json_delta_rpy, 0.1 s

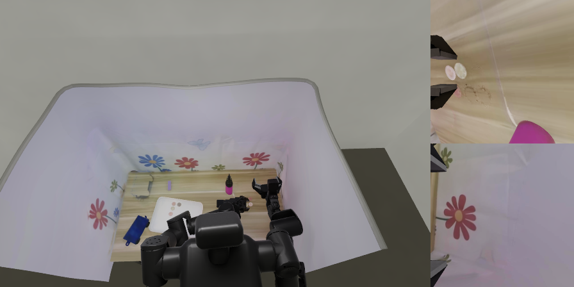R 402 -271 305, 95 -2 -30, -1 -100 4, 107. L 355 -195 26, 24 -49 -84, 94 -9 32, 36. Camera -113 5 1388, 57 -2 -82, -6 -100 -2

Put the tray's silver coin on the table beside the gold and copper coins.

{"left": {"position": {"x": 1.0, "y": -1.2, "z": 1.7}, "grip": 0.35}}
